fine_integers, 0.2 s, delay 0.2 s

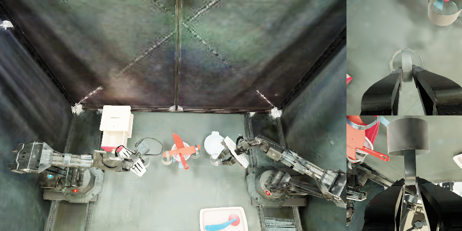R 73 -197 199, -18 60 -78, -70 -63 -33, 13. L 93 164 125, 36 -33 -88, -71 -70 -3, 10. Camera -220 5 1233, 45 1 -89, 2 -100 0
7331,-19673,19915,-23832,9155,5437,1262,9295,16400,12459,26634,-11225,7001,971

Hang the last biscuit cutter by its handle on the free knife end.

2885,-17147,18128,-22251,10873,7671,0,15293,15121,12715,25913,-12495,6437,16
